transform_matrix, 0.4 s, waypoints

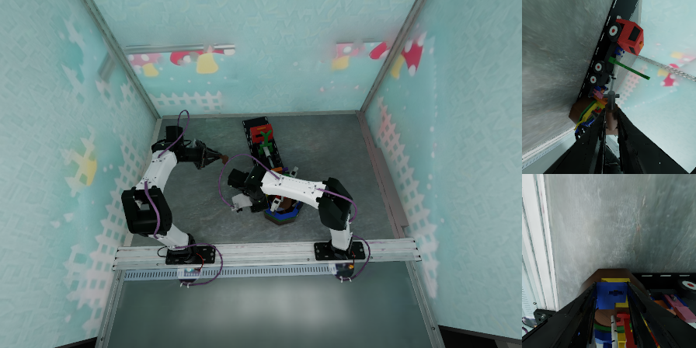R 172 26 98, 2 2 -100, 97 24 3, 38. L 363 183 186, 29 -81 -52, 53 -32 79, 14. Camera -148 6 953, 48 0 -88, -2 -100 -1
right matrix: -0.238 0.971 0.024 0.172 0.971 0.238 0.018 0.026 0.012 0.027 -1.000 0.098; gripper: 0.038
left matrix: 0.801 0.526 0.285 0.363 0.497 -0.320 -0.806 0.183 -0.333 0.788 -0.518 0.186; gripper: 0.014

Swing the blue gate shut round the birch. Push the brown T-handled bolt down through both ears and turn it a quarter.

right matrix: -0.213 0.977 0.033 0.176 0.977 0.212 0.033 0.029 0.025 0.040 -0.999 0.103; gripper: 0.000
left matrix: 0.747 0.631 0.208 0.365 0.379 -0.148 -0.913 0.142 -0.546 0.761 -0.350 0.231; gripper: 0.000
